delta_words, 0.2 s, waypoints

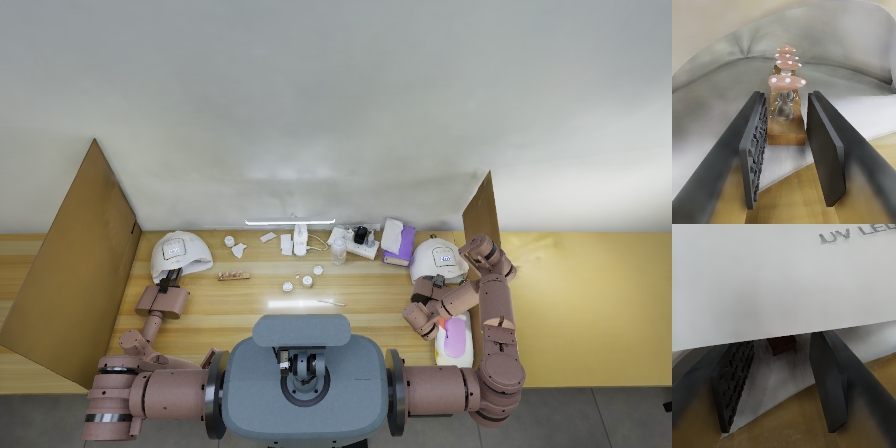R 397 1347 673, 29 50 81, 94 0 -34, 32. L -551 1356 689, 8 19 98, 100 0 -8, 22. Camera 1380, 2 83 55, 100 -2 0

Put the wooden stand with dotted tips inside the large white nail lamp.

R right 2 down 2 away 4 tipaway 0 L right 0 tipaway 0 open 16
